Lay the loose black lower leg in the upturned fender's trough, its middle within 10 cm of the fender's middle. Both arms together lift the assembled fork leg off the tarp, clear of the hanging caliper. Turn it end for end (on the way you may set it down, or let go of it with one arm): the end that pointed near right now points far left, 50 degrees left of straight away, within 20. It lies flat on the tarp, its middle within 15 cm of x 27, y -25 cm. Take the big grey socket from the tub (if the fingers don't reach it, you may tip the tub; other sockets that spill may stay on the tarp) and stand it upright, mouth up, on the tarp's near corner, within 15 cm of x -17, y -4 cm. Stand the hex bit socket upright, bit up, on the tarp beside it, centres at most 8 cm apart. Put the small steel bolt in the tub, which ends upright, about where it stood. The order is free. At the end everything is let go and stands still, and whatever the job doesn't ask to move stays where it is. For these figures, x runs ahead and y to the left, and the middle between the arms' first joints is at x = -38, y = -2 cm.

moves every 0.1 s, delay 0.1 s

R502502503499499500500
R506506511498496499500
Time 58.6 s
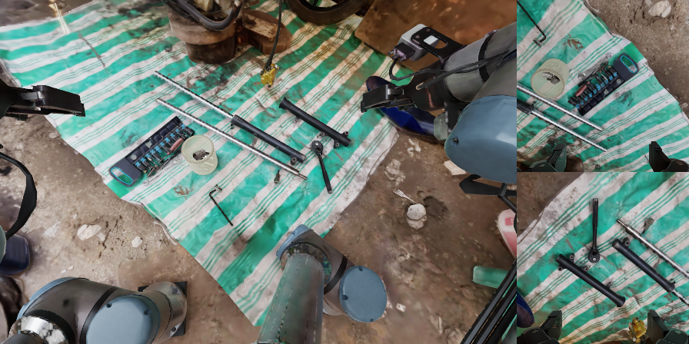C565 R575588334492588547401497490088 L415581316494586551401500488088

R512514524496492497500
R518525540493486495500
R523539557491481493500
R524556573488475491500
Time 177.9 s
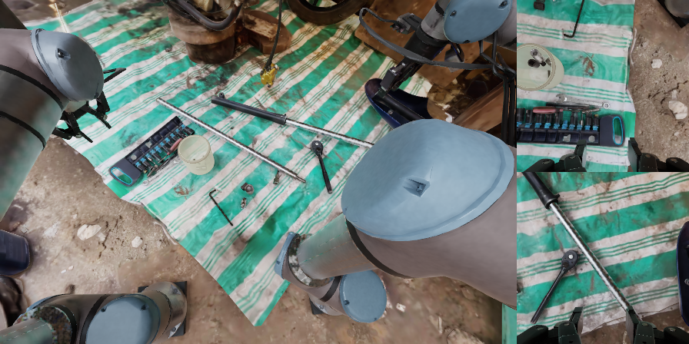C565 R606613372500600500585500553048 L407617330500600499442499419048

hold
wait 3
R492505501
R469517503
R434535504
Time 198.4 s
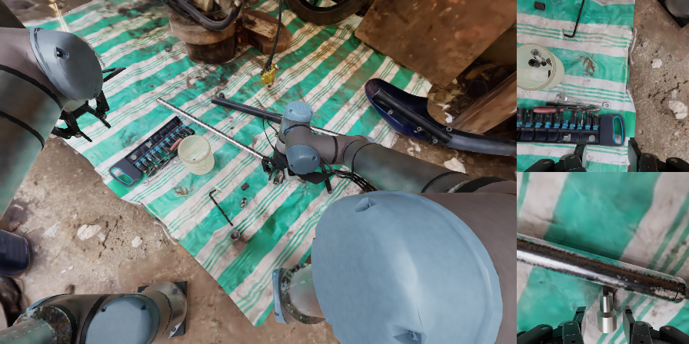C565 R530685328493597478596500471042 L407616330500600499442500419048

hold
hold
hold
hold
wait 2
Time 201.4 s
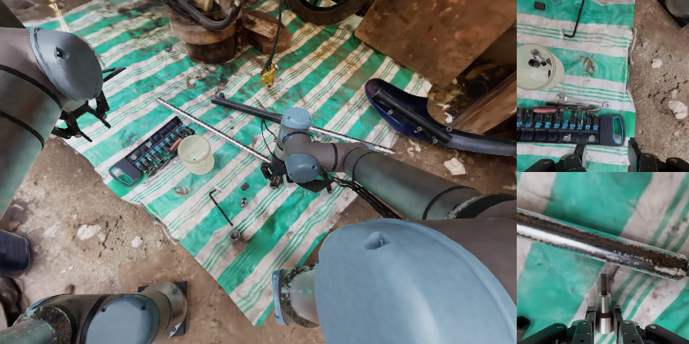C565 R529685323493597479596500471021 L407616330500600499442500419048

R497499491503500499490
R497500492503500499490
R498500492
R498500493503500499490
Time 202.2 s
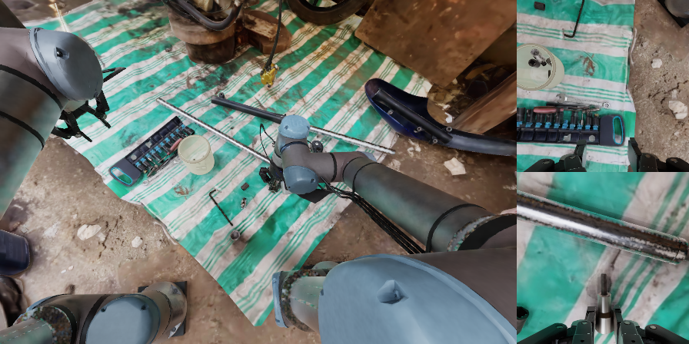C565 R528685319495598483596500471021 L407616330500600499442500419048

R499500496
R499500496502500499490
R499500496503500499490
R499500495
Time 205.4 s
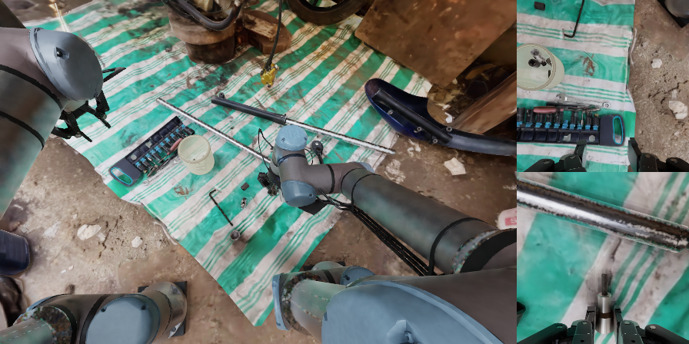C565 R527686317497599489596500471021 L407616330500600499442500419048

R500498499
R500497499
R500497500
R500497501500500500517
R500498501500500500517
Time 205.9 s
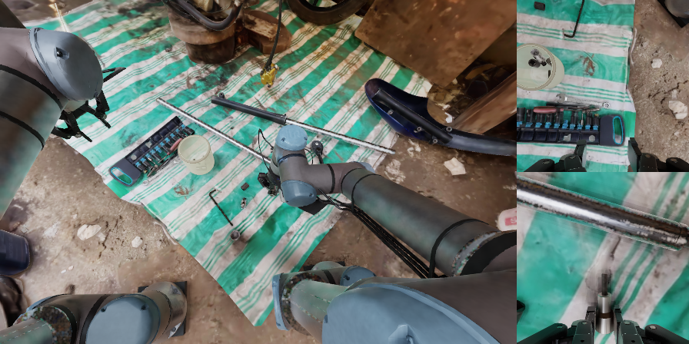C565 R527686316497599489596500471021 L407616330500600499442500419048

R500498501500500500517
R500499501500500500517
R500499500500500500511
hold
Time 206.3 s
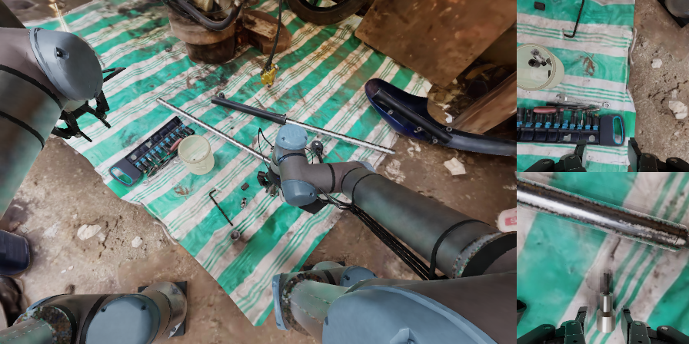C565 R527686316497599489596500471038 L407616330500600499442500419048

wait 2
R500500500497500501500
R500499499494500501500
R500499499489499503500
R500498499484499504500
R500498498479499505500
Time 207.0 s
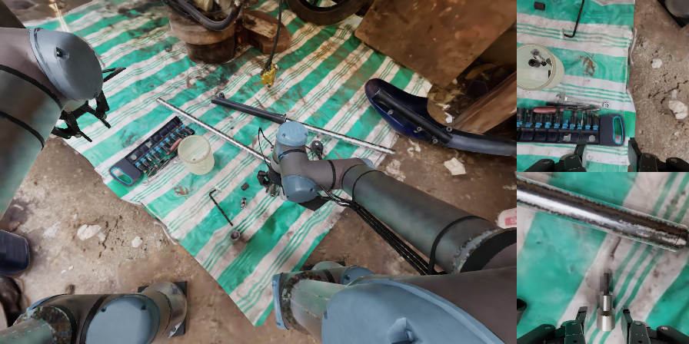C565 R527685316496599484596500471038 L407616330500600499442500419048

R500497498475499505500
R500498498473499506500
R500498498472500507500
R500500498472500508500
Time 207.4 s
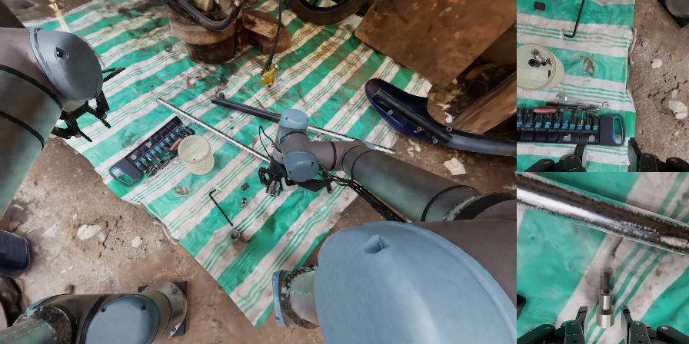C565 R527685316492594466596498473038 L407616330500600499442500419048

R500500498472501509500
R500501498475501509500
R500501498478501508500
R500501499484501506500
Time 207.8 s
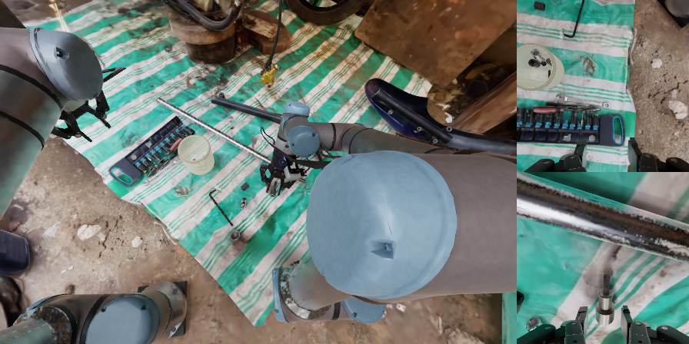C565 R527684315485583446596499473038 L407616330500600499442500419048

R500501499490501504500
R500501500494501502500
hold
hold
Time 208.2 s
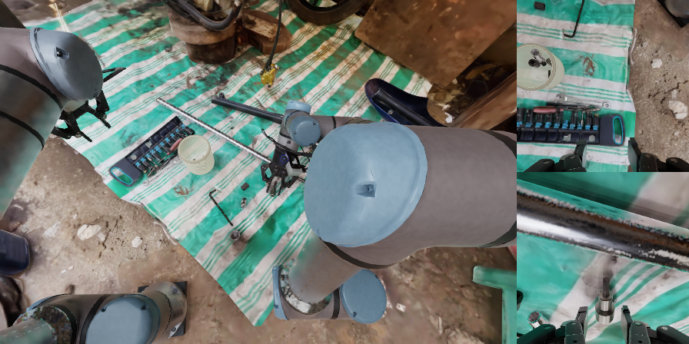C565 R527685315482576438596500472038 L407616330500600499442500419048

hold
hold
hold
hold
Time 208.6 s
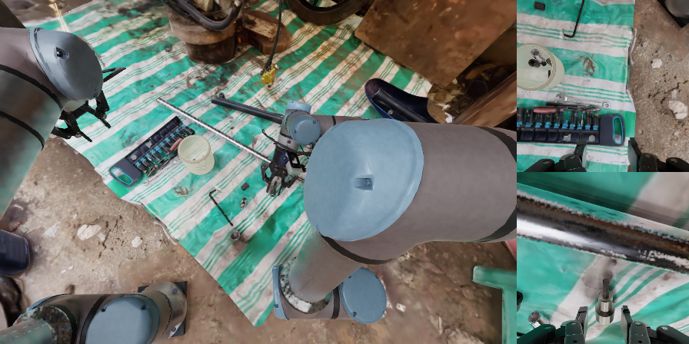C565 R527685315481575437596500472038 L407616330500600499442500419048

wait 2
R500501500
R500503500
R500503500
R500502500
R500501499500500500462
R500501499500500500462
R500501499500500500462
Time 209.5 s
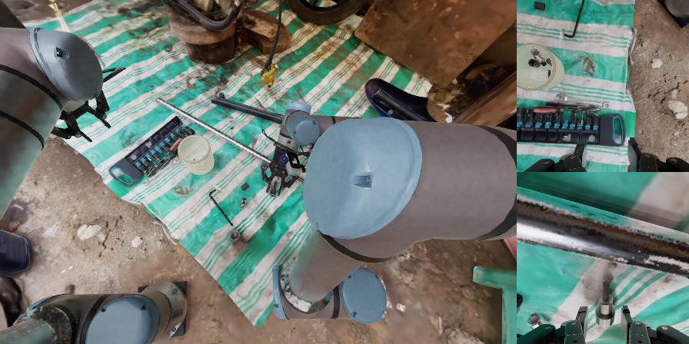C565 R527685315481575437596500472038 L407616330500600499442500419048

hold
R500500500500500500476
R500500500500500500480
R500500500500500500480
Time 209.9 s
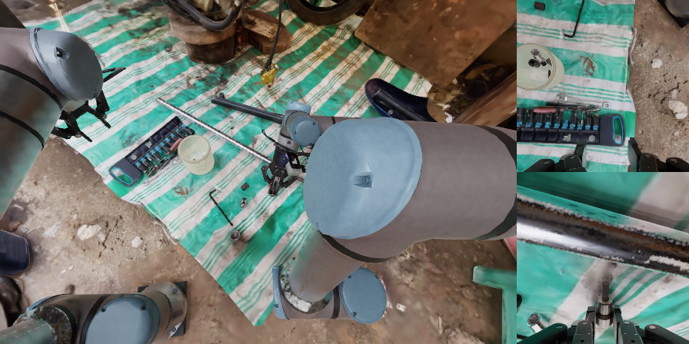C565 R527685315481575437596500472021 L407616330500600499442500419048

R500500500500500500480
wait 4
R500492500
R500483500
R493467494500500498490
R485454488500501496490
R471447476499503492490
R460445466498505489490
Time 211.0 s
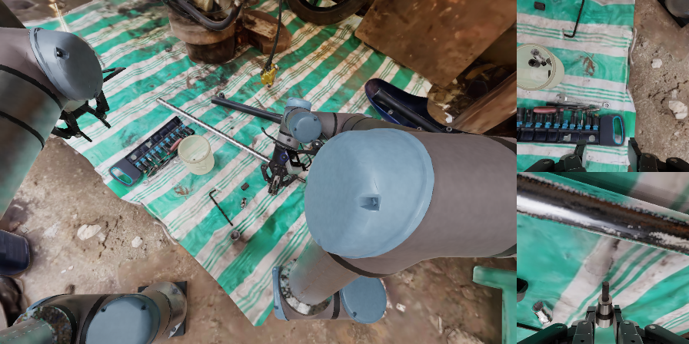C565 R526679314482575437596499471021 L407616330500600499442500419048

R451445459497506486490
R447445454497507485490
R444445451497507484490
R457458462498505488490
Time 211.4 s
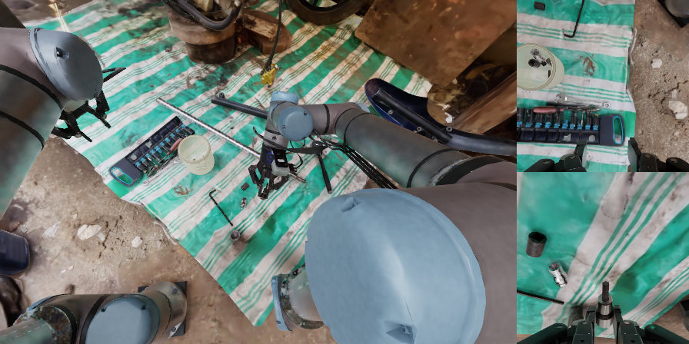C565 R515666305487575436594488467021 L407616330500600499442500419048

R456458461498505488490
R455458461497506487490
R451454457497506486490
R454457460497506487490
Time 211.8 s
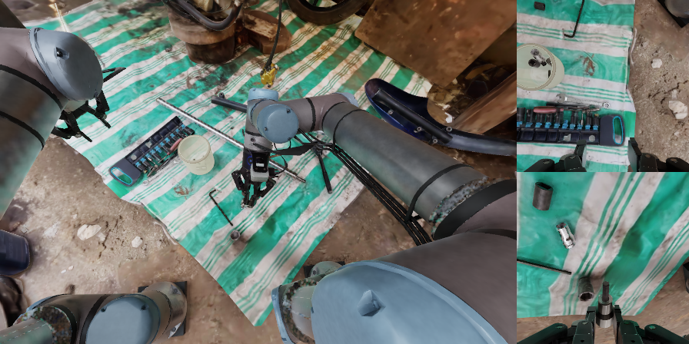C565 R504656295492575434590477463021 L407616330500600499442500419048

R459461463498505488490
R471472474499504492490
R481481483499502495490
R489489491
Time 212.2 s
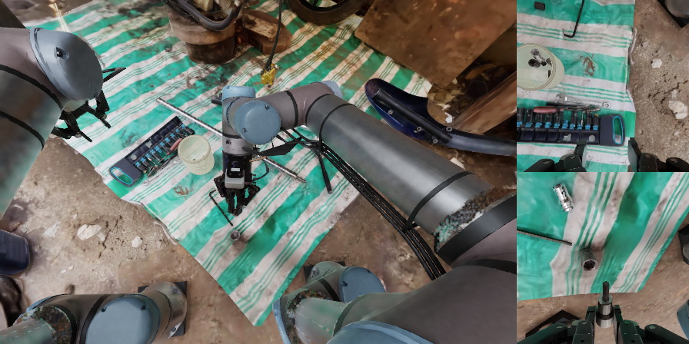C565 R494647287497574433586467460021 L407616330500600499442500419048

R494493496
R497496498
R499497499
hold
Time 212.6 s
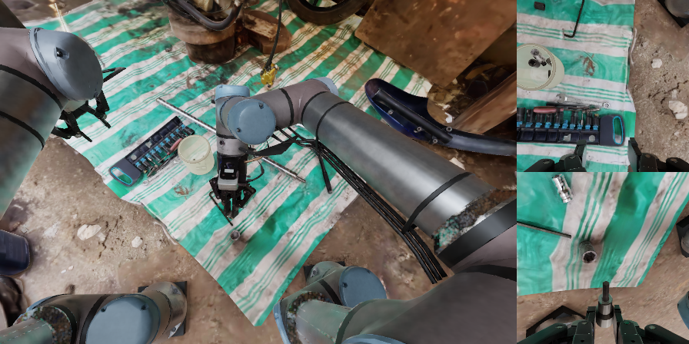C565 R492645285498574432585466460021 L407616330500600499442500419048

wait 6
R500501500
R500503500500501498490
R499504499500503495490
R498507499500504491490
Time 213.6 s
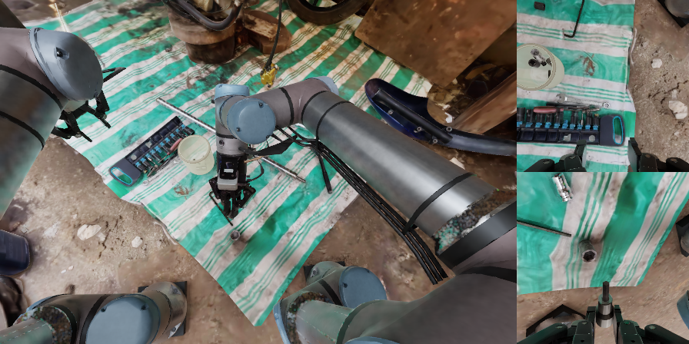C565 R492645285498574433585465459021 L407616330500600499442500419048

R497509497500505488490
R497512497500506484490
R496514497501508481490
R495516496501509478490
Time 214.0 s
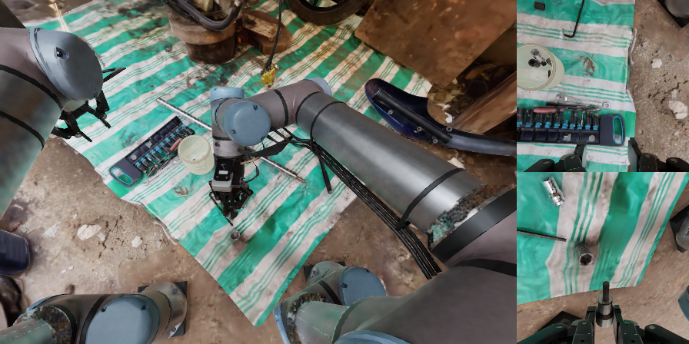C565 R491647285502574432579458456021 L407616330500600499442500419048

R494518496502510475490
R493521495503511472490
R493523495505512470490
R492525494506513468490
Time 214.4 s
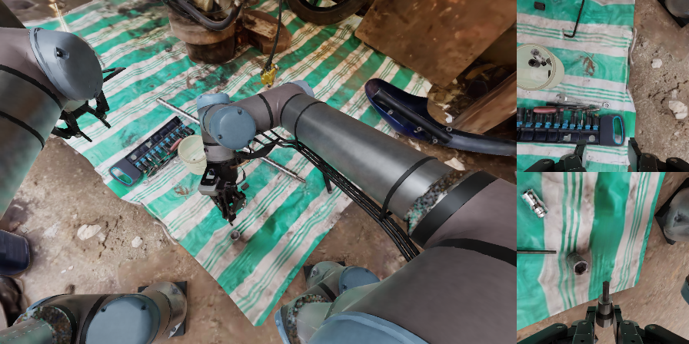C565 R490651284511573433566444450021 L407616330500600499442500419048

R492526494508514466490
R491527493510514465490
R490529493512514464490
R490530492514514464490
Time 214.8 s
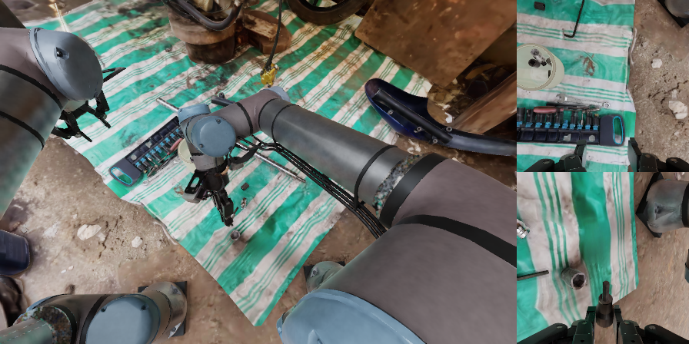C565 R488657282524572435542432440021 L407616330500600499442500419048

R490531492516514464490
R489531492518514464490
R489532491520514465490
R489532491522513466490
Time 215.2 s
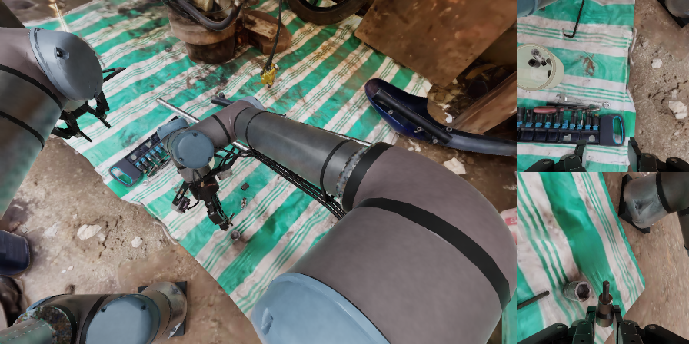C565 R486664280538570440513432428021 L407616330500600499442500419048

R489532491523513467490
R489532491524512469490
R489531491525511471490
R490530490525510473490
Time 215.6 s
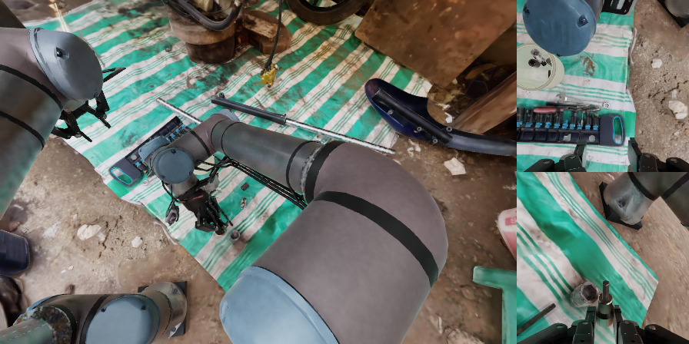C565 R483672278552568448487446417021 L407616330500600499442500419048

R490529490525510475490
R491528491524509477490
R491526491523508480490
R492524492522507482490
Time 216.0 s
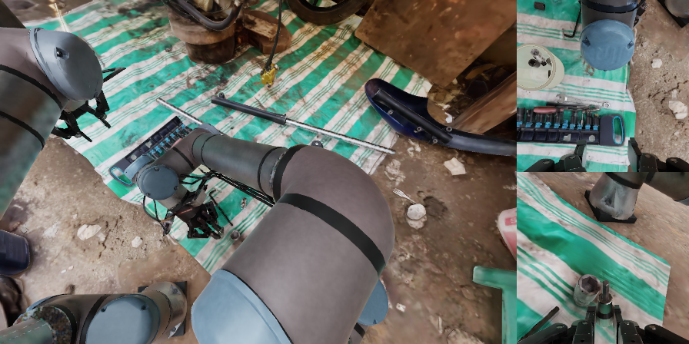C565 R481678276562565456470468410021 L407616330500600499442500419048

R493522492520506485490
R494519493518505487490
R495516494515504489490
R495513495512503491490
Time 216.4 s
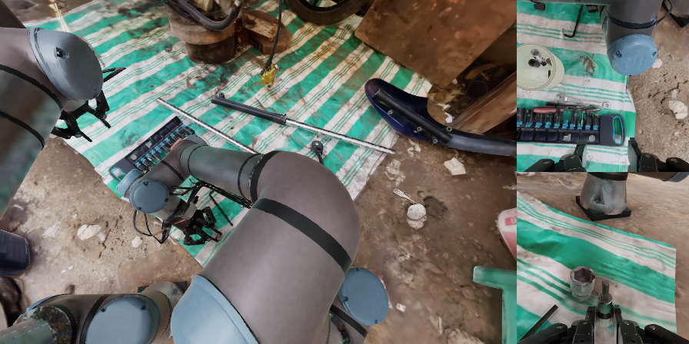C565 R479684274569563464462488408021 L407616330500600499442500419048

R496509496509502494490
R498506498506501496490
R499504499504501498490
R499503499
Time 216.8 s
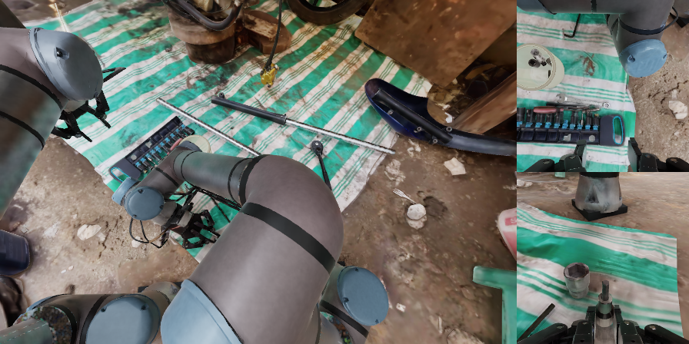C565 R478686273572562467460498409021 L407616330500600499442500419048

R499502499
hold
hold
hold
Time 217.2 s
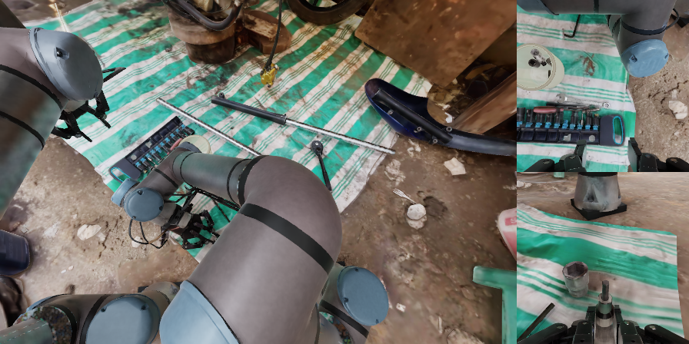C565 R478686273572562468459500409021 L407616330500600499442500419048

hold
R501501500
hold
R501502501
R500502501
R500503501
R500503501
R500503501
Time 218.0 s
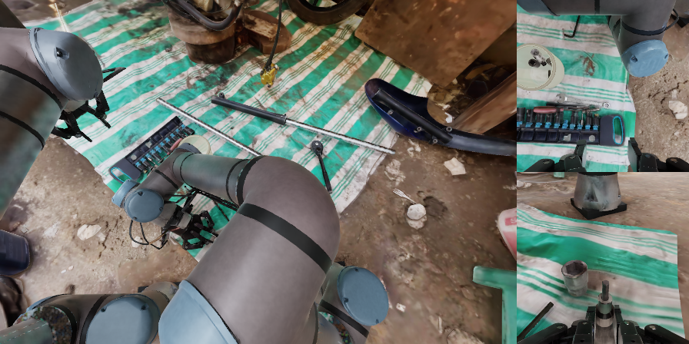C565 R478687273572562468459500409021 L407616330500600499442500419048

R500503500
R500503500
R500502500
R500502500
